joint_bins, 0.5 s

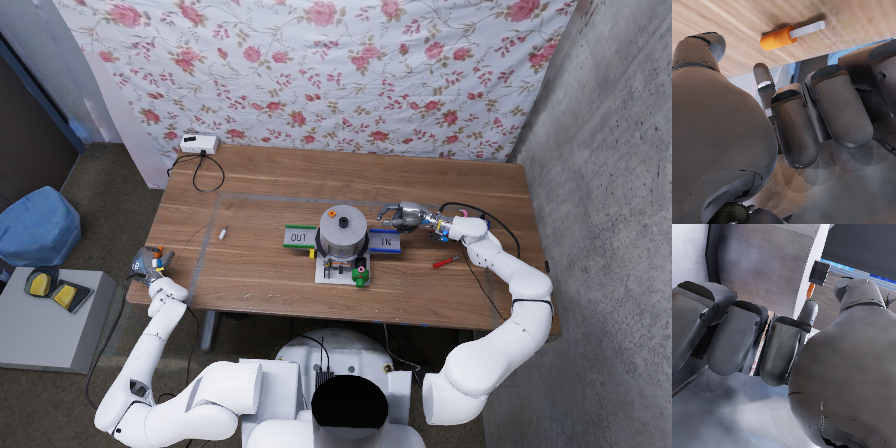R joints 21 -56 -119 -71 87 35 47, 544 -113 227, -50 86 -10, -78 -39 50, 23, tips -57 -147 228, -55 -178 230, -21 -142 134, -1 -145 130, 17 -145 120. L joints 84 54 -10 -103 -22 40 36, 471 616 59, 48 -7 -88, 14 99 -1, 30, tips -77 147 216, -77 189 216, -35 150 115, -15 151 116, 7 157 113. Camera -93 26 1264, 51 0 -86, 5 -100 2

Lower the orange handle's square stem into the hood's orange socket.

128 128 128 128 128 128 128 67 128 128 128 128 128 128 128 128 128 128 128 128 128 128 128 125 124 128 136 128 125 130 80 128 128 128 128 128 128 128 128 128 128 128 128 128 128 128
